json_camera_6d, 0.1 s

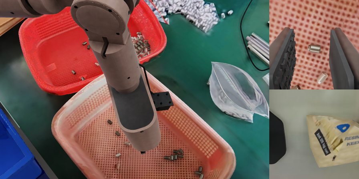R 266 336 356, 0 52 86, 62 67 -40, 82. L 17 73 595, 16 46 87, 26 83 -49, 22. Camera 599, -1 -50 -87
{"right": {"position": [0.266, 0.336, 0.356], "rotation": [0.782, -0.533, 0.325, 0.624, 0.672, -0.400], "gripper": 0.082}, "left": {"position": [0.017, 0.073, 0.595], "rotation": [0.952, -0.307, -0.012, 0.263, 0.834, -0.485], "gripper": 0.022}}

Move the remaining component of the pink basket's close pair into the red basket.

{"right": {"position": [0.266, 0.336, 0.356], "rotation": [0.782, -0.533, 0.323, 0.623, 0.672, -0.400], "gripper": 0.082}, "left": {"position": [0.017, 0.075, 0.600], "rotation": [0.952, -0.306, -0.014, 0.260, 0.834, -0.486], "gripper": 0.022}}
